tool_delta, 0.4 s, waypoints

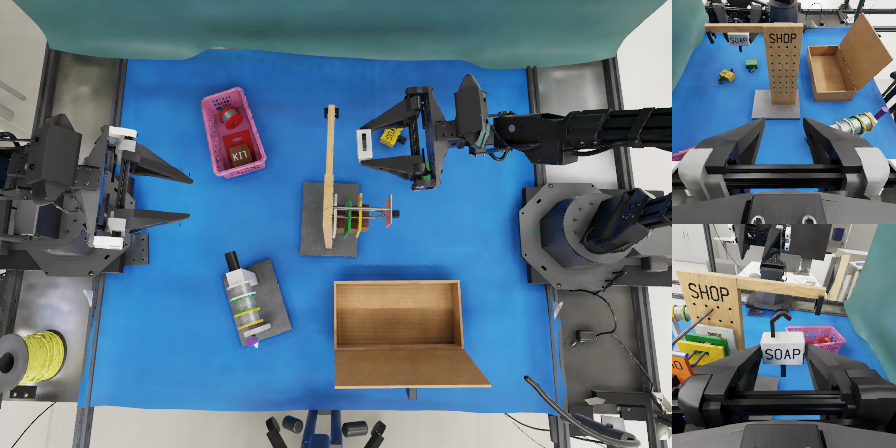R 56 572 232, -100 7 -7, -8 -11 99, 43. L -208 521 137, 90 44 -3, -3 0 -100, 42. Camera 771, 1 98 19, 100 -1 0

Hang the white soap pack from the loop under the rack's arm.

R493517513494505486489 L500500500500500500499
